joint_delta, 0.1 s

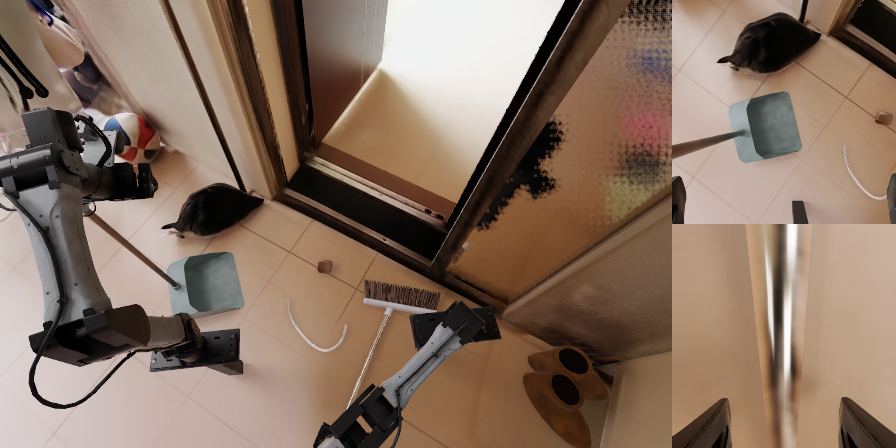R joints 126 191 126 -37 5 -22, -223 0 28, 19 -11 -98, 51 86 1, 54. L joints 14 77 99 -84 7 12, 273 372 705, 48 1 -87, 3 -100 0, 98. Camera -175 -26 1314, 47 -2 -88, -8 -100 -2

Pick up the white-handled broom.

R500523530488500501501
